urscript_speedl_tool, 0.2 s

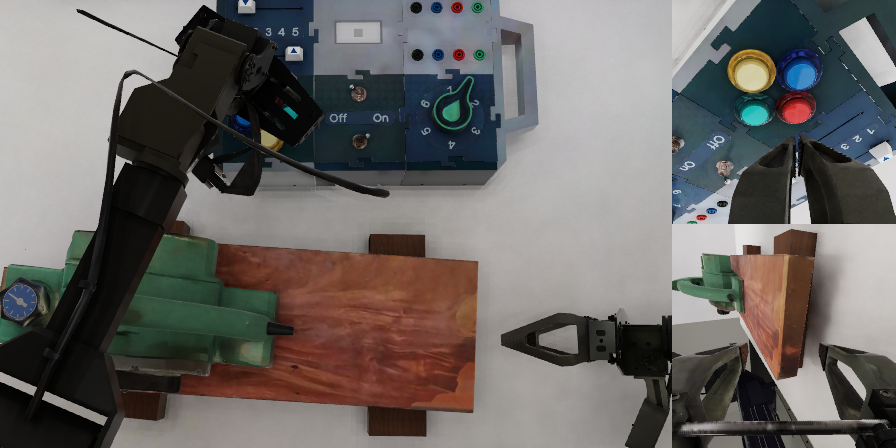R 194 821 24, -91 41 3, 41 91 4, 69. L -66 775 286, 11 96 25, -72 -10 69, 0. Camera 907, 0 98 17, 100 0 0

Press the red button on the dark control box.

speedl(in_tool([-0.001, 0.022, 0.010, 0.00, 0.02, 0.02]), a=5) # right
rq_move(1) # right
speedl(in_tool([0.000, -0.004, 0.005, 0.00, 0.00, 0.00]), a=5) # left
rq_move(255) # left
